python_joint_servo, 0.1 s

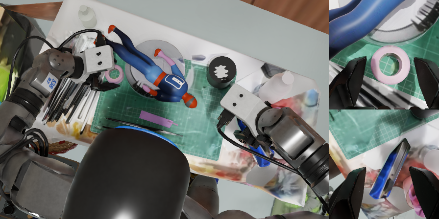R joints -67 -74 64 -30 59 60 21, 222 -143 117, 9 24 -97, 94 -34 0, 49. L joints -18 52 -18 13 -11 12 -52, 260 165 23, 28 -61 -74, -90 -43 2, 56. Camera 66 -20 942, 16 5 -99, 31 -95 0
right.servo_j([-1.163, -1.296, 1.117, -0.517, 1.033, 1.047, 0.370])
right.gripper.move(0.049)
left.servo_j([-0.322, 0.905, -0.321, 0.221, -0.198, 0.211, -0.909])
left.gripper.move(0.056)

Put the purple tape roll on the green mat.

right.gripper.move(0.050)
left.servo_j([-0.329, 0.903, -0.330, 0.230, -0.188, 0.204, -0.908])
left.gripper.move(0.030)
